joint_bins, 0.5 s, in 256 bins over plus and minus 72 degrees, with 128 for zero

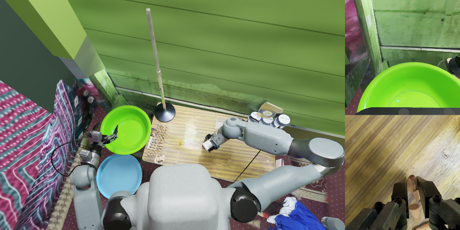R joints -129 -23 71 122 18 -5 -50, 290 -174 55, -7 36 -93, 84 53 14, 14. L joints 100 -64 -73 -133 -39 34 25, 418 343 234, 93 -24 -28, -24 -97 2, 101. Camera 40 12 1210, 38 -1 -93, -7 -100 -2

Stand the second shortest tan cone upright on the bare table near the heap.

109 139 124 113 159 150 140 23 128 128 128 128 128 128 128 255
